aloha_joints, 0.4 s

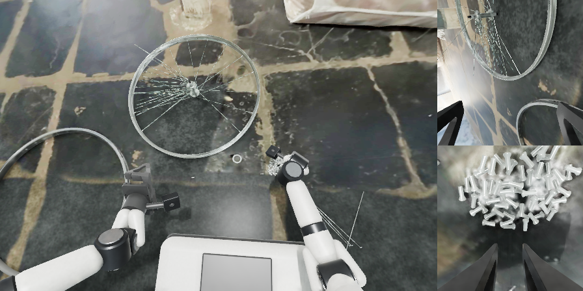R joints -3 12 -19 -87 -68 53 -77, 451 -193 30, -1 0 -100, 81 -59 -1, 24. L joints -43 89 -87 -139 -11 44 14, 350 264 283, 78 4 -62, -62 0 -78, 89. Camera 220 6 941, 34 8 -94, 6 -100 -7
[-0.758, 1.562, -1.511, -2.423, -0.196, 0.763, 0.251, 0.99, -0.052, 0.208, -0.328, -1.510, -1.189, 0.926, -1.352, 0.26]

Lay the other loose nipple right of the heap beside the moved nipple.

[-0.758, 1.562, -1.511, -2.423, -0.196, 0.763, 0.251, 0.99, -0.053, 0.207, -0.325, -1.509, -1.185, 0.923, -1.344, 0.27]
